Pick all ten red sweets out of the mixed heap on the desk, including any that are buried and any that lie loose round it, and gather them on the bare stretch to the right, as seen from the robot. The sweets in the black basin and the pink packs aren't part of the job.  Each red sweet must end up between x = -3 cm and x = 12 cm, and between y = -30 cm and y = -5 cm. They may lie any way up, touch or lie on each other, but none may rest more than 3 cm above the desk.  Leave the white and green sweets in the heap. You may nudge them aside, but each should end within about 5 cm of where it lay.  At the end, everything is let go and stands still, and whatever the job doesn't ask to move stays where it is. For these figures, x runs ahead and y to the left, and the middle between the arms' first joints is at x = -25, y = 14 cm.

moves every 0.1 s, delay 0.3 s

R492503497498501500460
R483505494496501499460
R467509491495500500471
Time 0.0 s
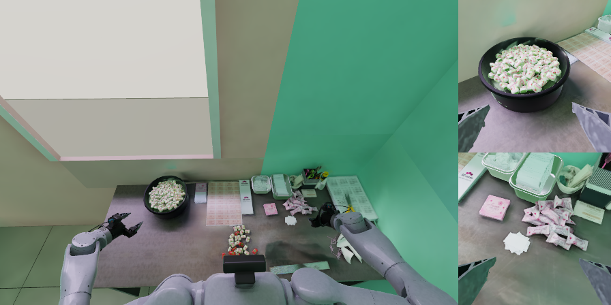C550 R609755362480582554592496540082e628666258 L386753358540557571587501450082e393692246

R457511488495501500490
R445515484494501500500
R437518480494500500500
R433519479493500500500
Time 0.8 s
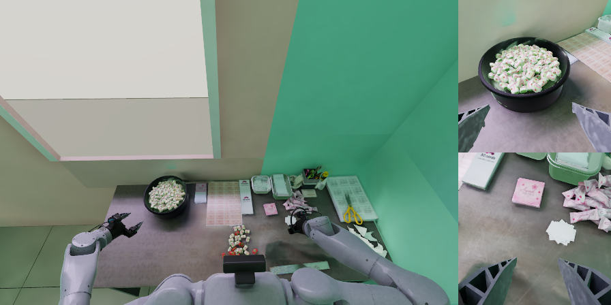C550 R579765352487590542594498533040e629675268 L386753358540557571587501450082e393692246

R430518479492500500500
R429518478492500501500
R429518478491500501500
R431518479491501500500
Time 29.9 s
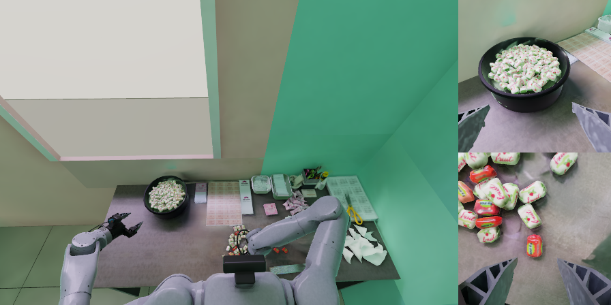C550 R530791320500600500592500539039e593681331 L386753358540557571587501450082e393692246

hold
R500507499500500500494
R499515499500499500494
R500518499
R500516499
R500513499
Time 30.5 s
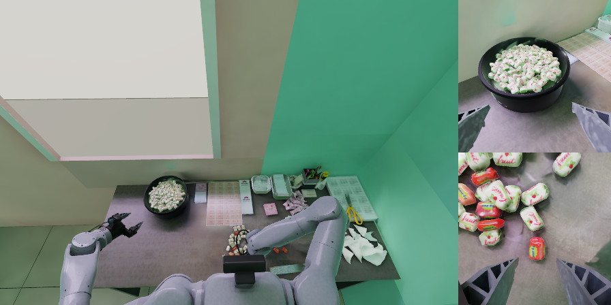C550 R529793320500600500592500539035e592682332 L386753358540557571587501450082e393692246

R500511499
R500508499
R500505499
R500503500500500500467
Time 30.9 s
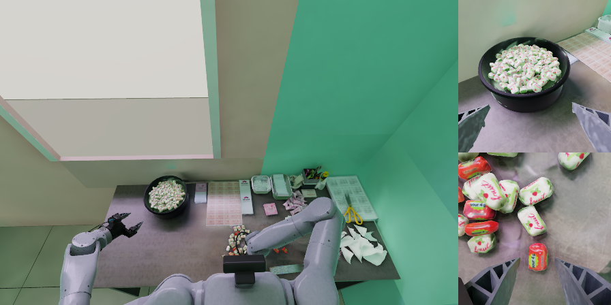C550 R529799320500600500592500539034e590686332 L386753358540557571587501450082e393692246

R500501500500500500467
R501501500500500500482
R501501500500500500484
R500500500500500500484
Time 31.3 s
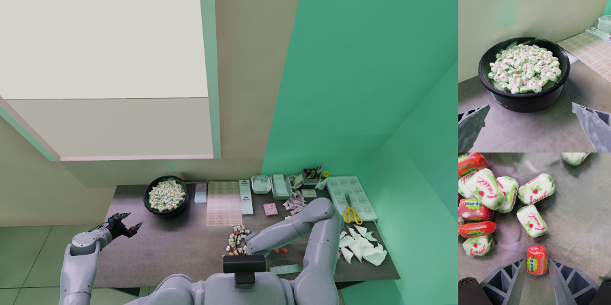C550 R529800320500600500592500539019e589687332 L386753358540557571587501450082e393692246

R500500500500500500484
R500494500
R500487500
R500481500
R500478501
R499486502
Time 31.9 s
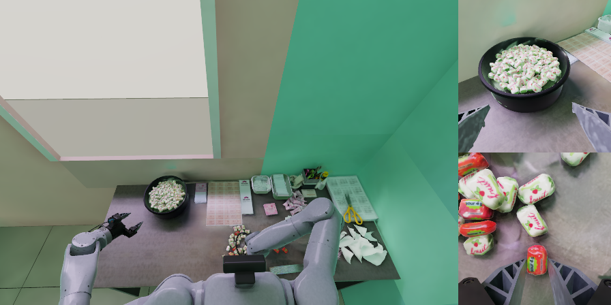C550 R529799320500600500592500539018e590686332 L386753358540557571587501450082e393692246

R499495502
hold
hold
R509499504500498500490
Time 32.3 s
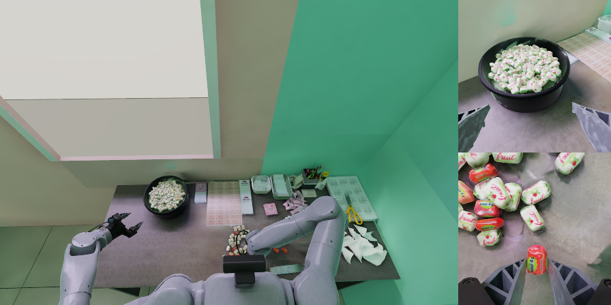C550 R529793320500600500592500539018e592682332 L386753358540557571587501450082e393692246

R518499509
R532499516500498500490
R542499521500497500490
R553499528501497499490
R558499532501498499490
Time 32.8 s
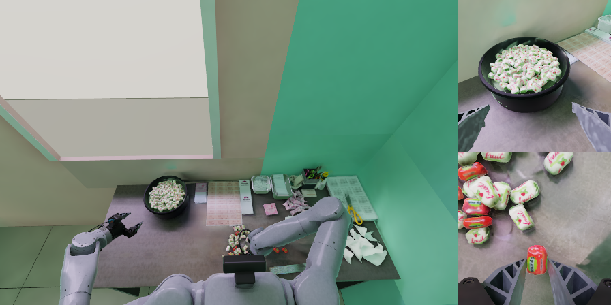C550 R534793322500600500590500543018e596680329 L386753358540557571587501450082e393692246

R561499533501498500490e538492462
R562499533501498500490e534496462
R553503526501500500490
R542507522501499500490
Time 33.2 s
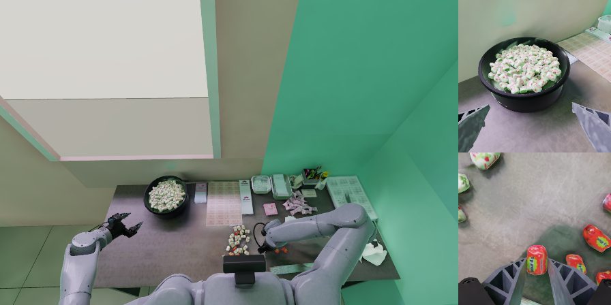C550 R554793332500600499587500550018e608674319 L386753358540557571587501450082e393692246

R525513512
R513517507500499499490
R504514500
R501509499
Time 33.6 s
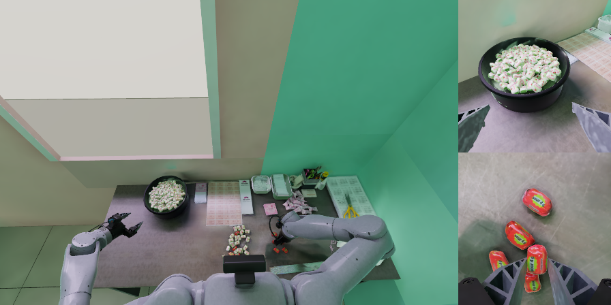C550 R573795342499600500585500553018e617674310 L386753358540557571587501450082e393692246

R500504500500499500523
R500502501500499500523
R500501501500500500517
hold
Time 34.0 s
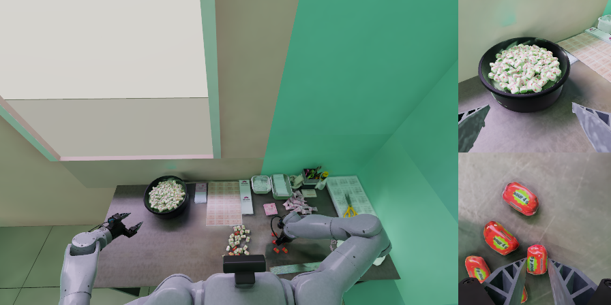C550 R575800342500600500584500554020e616676311 L386753358540557571587501450082e393692246

hold
hold
R499490500
R499481500
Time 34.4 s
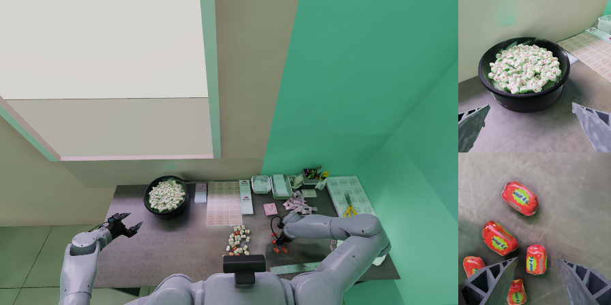C550 R575800343500600500584500555038e616676311 L386753358540557571587501450082e393692246

R483477499501499500512
R468478497501499500512
R447486493500496501507
R436495492500495501500
R429500488499494500500
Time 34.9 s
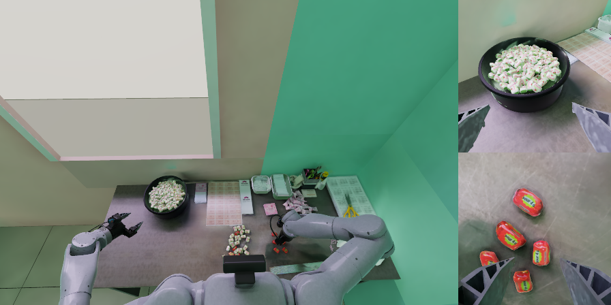C550 R571794342501600500584499554046e615674311 L386753358540557571587501450082e393692246

R429501487499494500500
R429500488500493500500
R431500489500494500500
R437501490500494500500e455518523
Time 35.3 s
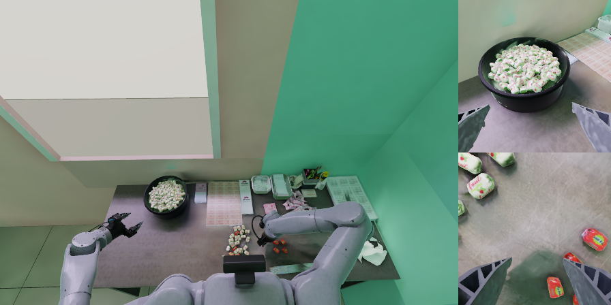C550 R547791340500600500582500557050e603674323 L386753358540557571587501450082e393692246

R444501491500494500500e459518516
R457501491499495501500
R467500494500495501500
R479500497500497500500
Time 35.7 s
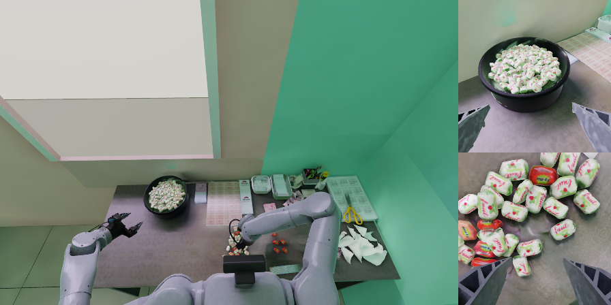C550 R521791336501600500578499562050e585679335 L386753358540557571587501450082e393692246

R484500498500497500500
R492500499
R497500499
hold
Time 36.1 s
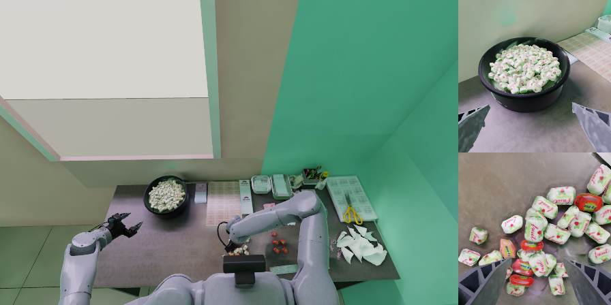C550 R509791334500600500575500566050e575683338 L386753358540557571587501450082e393692246

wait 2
R500507500500499500492
R500514500500497500492
R501516498500497500495
R501515498
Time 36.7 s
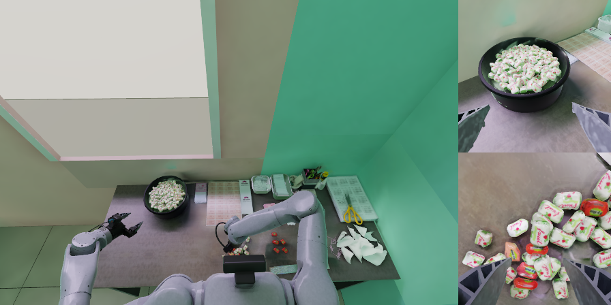C550 R508792334500600500574500567049e573683338 L386753358540557571587501450082e393692246

R501512499
R501510499
R500507499
R500505499
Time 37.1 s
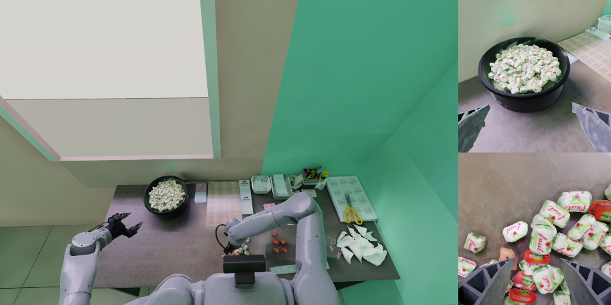C550 R508797334500600500572500570043e572687338 L386753358540557571587501450082e393692246

R500503500500499500460
R500501500500499500460
R500500500500500500473
R500500500500500500475
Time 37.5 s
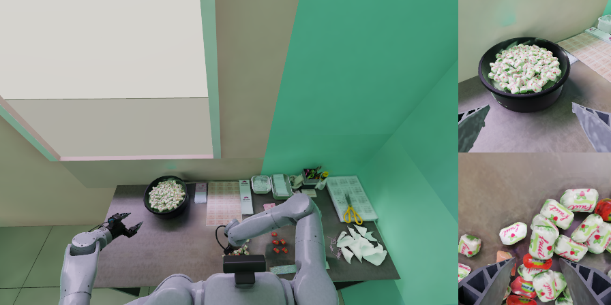C550 R508800334500600500572500570036e571688338 L386753358540557571587501450082e393692246

R500500500500500500475
R501500500500500500475
R501492500
R500484500
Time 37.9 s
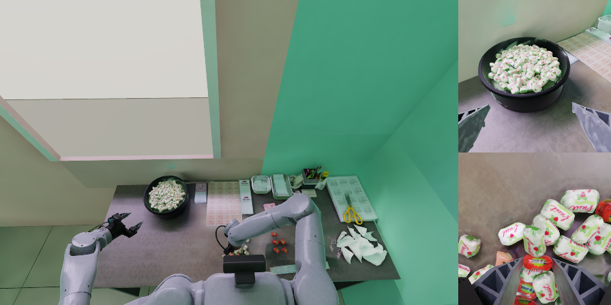C550 R508800334500600500572500570027e571688338 L386753358540557571587501450082e393692246

R500477501
R500475501
R500484501
R499494502
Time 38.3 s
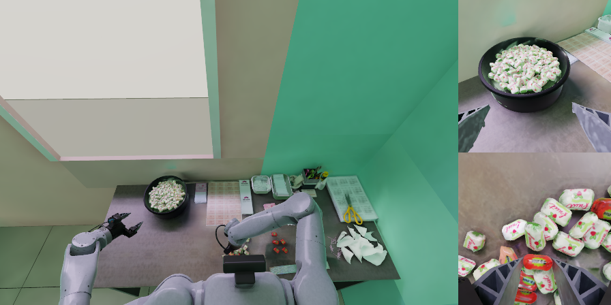C550 R508796333500600500572500570027e572686338 L386753358540557571587501450082e393692246

hold
hold
R509499503
R518499505
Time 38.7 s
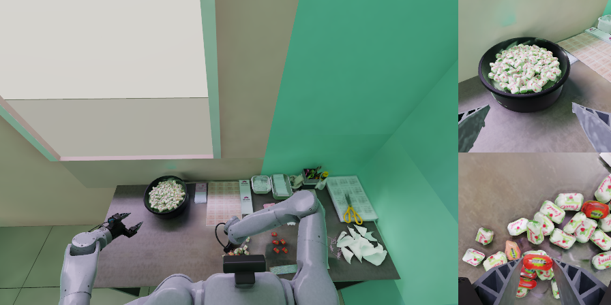C550 R508791334500600500572500570027e574682338 L386753358540557571587501450082e393692246

R533500509500499500490
R542500512
R552500516
R557499517500500499490
R561499518
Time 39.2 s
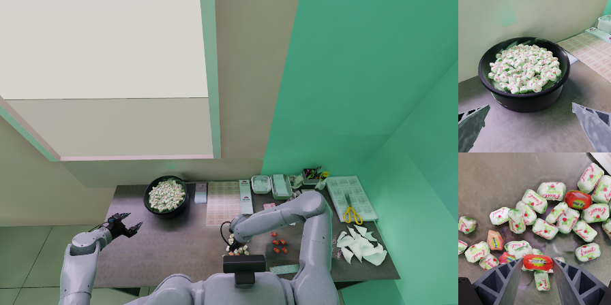C550 R516791336499600500570500572027e581681336 L386753358540557571587501450082e393692246

R560499518500501500490e544492472
R561499518
R561500518500501500490
R561499519
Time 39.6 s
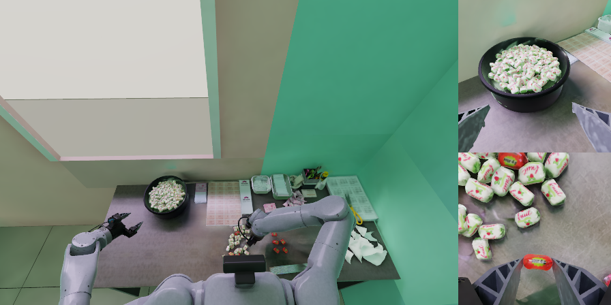C550 R538791343500600500568500573027e597677328 L386753358540557571587501450082e393692246

R561499518500501500490
R550507515e509491489
R538515512e500495500
R521517507500499498490
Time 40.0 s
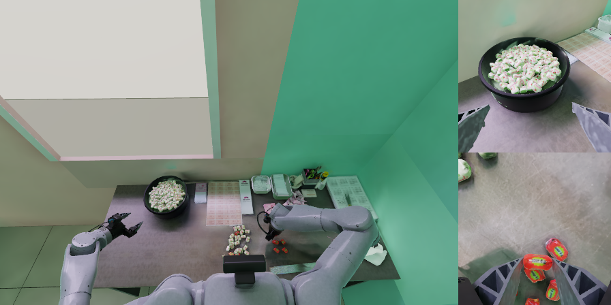C550 R562791349499600500566501575027e610674318 L386753358540557571587501450082e393692246

R508518503
R500514499
R500509499
R500504500501500500514
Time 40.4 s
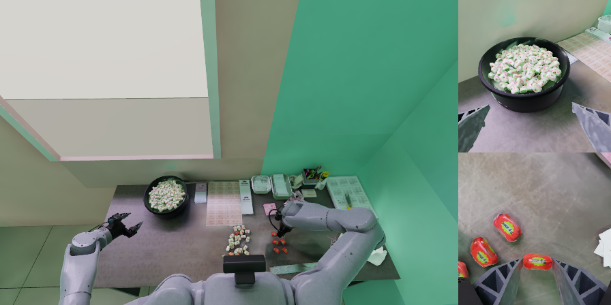C550 R575796354500600500567500574026e611673316 L386753358540557571587501450082e393692246

R500502500501500500514
R499500500500500501511
Re497497503
Re497497503
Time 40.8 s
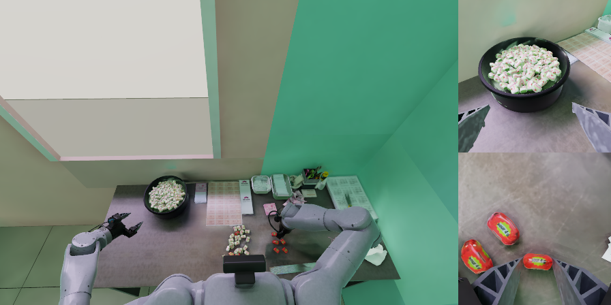C550 R575800353501600500567499574032e610675318 L386753358540557571587501450082e393692246

hold
hold
hold
R500491500
